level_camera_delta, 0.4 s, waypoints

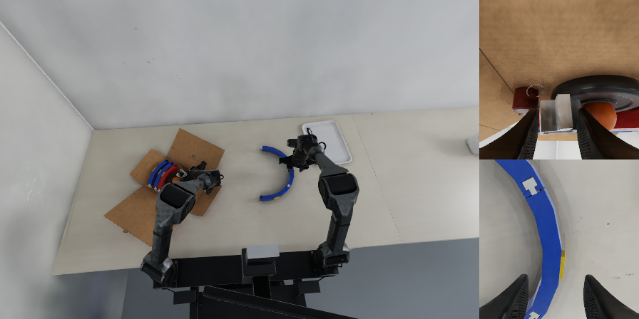R 251 995 506, -1 100 -1, 100 1 -2, 45. L -244 1026 483, -63 69 36, -49 0 -87, 31. Camera 1070, 0 87 49, 100 0 0

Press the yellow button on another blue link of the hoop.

R500500500500500500501 L511473493500500500501
